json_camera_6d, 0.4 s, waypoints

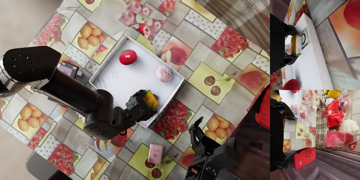R 262 110 730, 46 -68 57, 84 54 -2, 107. L 56 41 907, 47 -29 84, -55 -84 1, 70. Camera 937, 0 -2 -100
{"right": {"position": [0.262, 0.110, 0.730], "rotation": [0.291, -0.486, -0.824, 0.839, 0.543, -0.024], "gripper": 0.107}, "left": {"position": [0.056, 0.041, 0.907], "rotation": [-0.696, 0.463, 0.549, -0.546, -0.837, 0.015], "gripper": 0.070}}

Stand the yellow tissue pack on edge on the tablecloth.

{"right": {"position": [0.262, 0.110, 0.730], "rotation": [0.291, -0.486, -0.824, 0.839, 0.543, -0.024], "gripper": 0.107}, "left": {"position": [0.056, 0.040, 0.888], "rotation": [-0.695, 0.463, 0.550, -0.546, -0.838, 0.016], "gripper": 0.054}}
